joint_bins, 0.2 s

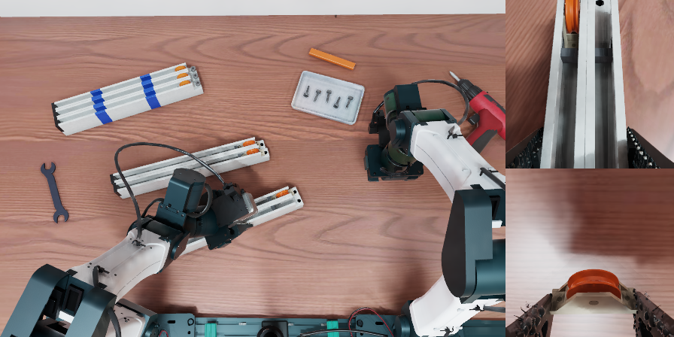R joints 4 104 65 -49 -1 1, 321 -232 40, 4 1 -100, 4 -100 -1, 49. L joints -24 81 22 5 32 35, 229 65 41, 26 -66 -70, -93 -37 0, 42. Camera 21 10 900, 34 4 -94, 1 -100 -4

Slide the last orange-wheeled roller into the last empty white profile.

129 107 100 164 129 130 18 128 128 128 128 128 128 0
